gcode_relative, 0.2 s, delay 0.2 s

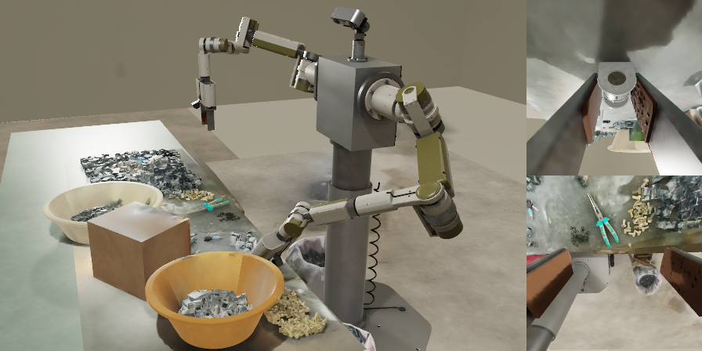R 425 -370 332, -2 1 -100, -2 -100 -1, 84. L 429 203 22, 26 -54 -80, 90 43 0, 27. Camera 953 1670 887, -33 -88 -34, -94 35 0

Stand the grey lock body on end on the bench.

T2 G91 G1 X0.2 Y-3.4 Z22.0 A0.1 B-0.3 C-0.8 S20.4
